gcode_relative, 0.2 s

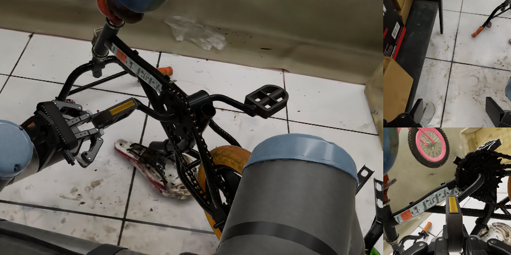R 592 4 262, 65 -72 -26, -74 -51 -43, 20. L 381 382 424, 48 -3 -88, -3 -100 1, 87. Camera 4 -4 907, 65 -19 -74, -13 -98 14

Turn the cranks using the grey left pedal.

T1 G91 G1 X-15.7 Y-9.6 Z-18.3 A0.6 B0.6 C-1.1 S0.0
